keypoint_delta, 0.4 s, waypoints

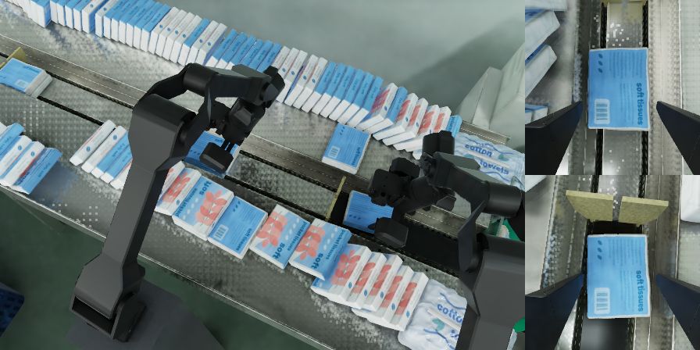R 252 817 358, -37 92 16, 34 -2 94, 86. L -95 796 505, -40 91 10, 40 8 91, 86. Camera 864, 0 88 48, 100 0 0

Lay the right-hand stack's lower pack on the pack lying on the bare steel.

R497517500499499495502499503 L499516500501502498499500499
